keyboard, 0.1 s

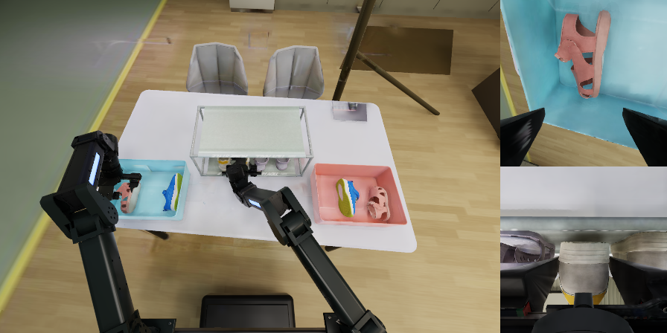R -36 820 427, 1 52 86, -100 1 1, 59. L -503 717 265, -24 93 -28, 96 27 4, 83. Camera 859, 0 89 45, 100 0 0

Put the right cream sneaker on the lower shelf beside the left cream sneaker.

R> f3 w1 x40
